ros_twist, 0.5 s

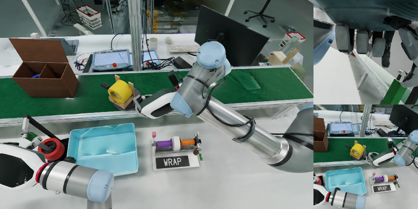R 552 65 261, 61 55 -57, -67 74 0, 39, tips 30 85 193, 32 139 196, 32 113 125, 3 132 142, -23 143 118. L 335 467 268, 78 38 -50, -41 91 4, 42, tips -21 89 196, -24 144 201, -19 114 125, -3 124 104, 16 127 84. Camera 154 25 818, 56 -4 -83, 1 -100 6

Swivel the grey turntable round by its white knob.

right_twist: {linear: {x: -0.006, y: 0.006, z: 0.001}, angular: {x: 0.00, y: 0.00, z: -0.09}}
right_gripper: {position: 0.045}
right_thumb: {thumb_x: 0.000, thumb_y: 0.000, thumb_z: 0.000}
right_index: {index_x: 0.000, index_y: 0.000, index_z: 0.000}
right_middle: {middle_x: 0.000, middle_y: 0.000, middle_z: 0.000}
right_ring: {ring_x: 0.000, ring_y: 0.000, ring_z: 0.000}
right_little: {little_x: 0.000, little_y: 0.000, little_z: 0.000}
left_twist: {linear: {x: 0.000, y: 0.000, z: 0.000}, angular: {x: 0.00, y: 0.00, z: 0.00}}
left_gripper: {position: 0.048}
left_thumb: {thumb_x: 0.000, thumb_y: 0.000, thumb_z: 0.000}
left_index: {index_x: 0.000, index_y: 0.000, index_z: 0.000}
left_middle: {middle_x: 0.000, middle_y: 0.000, middle_z: 0.000}
left_ring: {ring_x: 0.000, ring_y: 0.000, ring_z: 0.000}
left_little: {little_x: 0.000, little_y: 0.000, little_z: 0.000}
